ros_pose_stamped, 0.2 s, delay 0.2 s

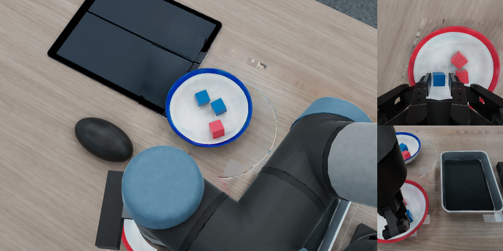R 303 100 42, 0 0 -100, 42 -91 0, 29. Camera 220 190 765, 19 -32 -93, -86 -51 0
pose: {position: {x: 0.3029, y: 0.0997, z: 0.0418}, orientation: {x: 0.977, y: 0.214, z: -0.001, w: 0.002}}
gripper: {position: 0.0291}

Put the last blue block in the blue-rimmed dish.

pose: {position: {x: 0.3009, y: 0.0996, z: 0.0403}, orientation: {x: 0.976, y: 0.217, z: -0.001, w: 0.002}}
gripper: {position: 0.0002}
